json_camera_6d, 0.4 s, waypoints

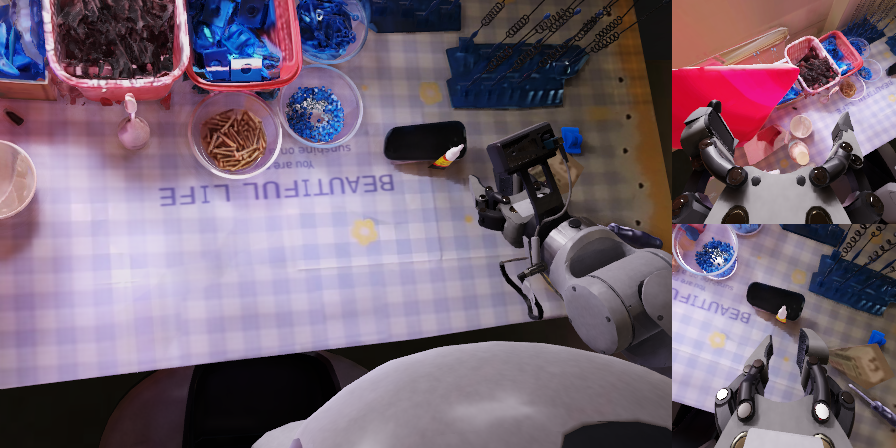R 186 -58 839, -42 -54 73, 89 -39 22, 31. L -365 -126 449, 14 -65 75, 90 40 18, 121. Camera 846, 25 -17 -95
{"right": {"position": [0.186, -0.058, 0.839], "rotation": [-0.164, -0.744, -0.647, 0.894, -0.389, 0.220], "gripper": 0.031}, "left": {"position": [-0.365, -0.126, 0.449], "rotation": [0.415, -0.648, -0.639, 0.899, 0.398, 0.181], "gripper": 0.121}}

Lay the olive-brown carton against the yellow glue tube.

{"right": {"position": [0.215, -0.071, 0.820], "rotation": [-0.543, -0.714, -0.442, 0.739, -0.656, 0.152], "gripper": 0.063}, "left": {"position": [-0.365, -0.126, 0.449], "rotation": [0.415, -0.648, -0.639, 0.899, 0.398, 0.181], "gripper": 0.121}}
